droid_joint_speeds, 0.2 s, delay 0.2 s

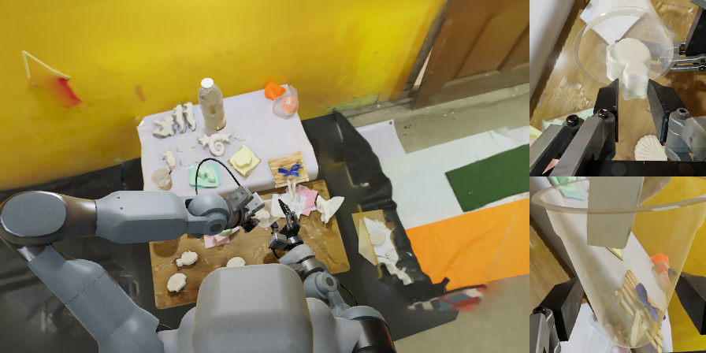R joints -95 73 14 123 -50 -4 -4, 419 -74 120, 93 35 -15, 31 -48 82, 69. L joints -63 -57 100 -127 -127 29 -22, 368 -11 180, 24 -37 -90, -83 -55 0, 23. Camera -6 -13 1285, 42 -3 -91, -7 -100 0

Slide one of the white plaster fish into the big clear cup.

[0.00, 0.00, 0.00, 0.00, 0.00, 0.00, 0.00, 0.72, 0.33, 0.08, 0.11, -0.02, 0.51, -0.51, -0.03, 1.00]
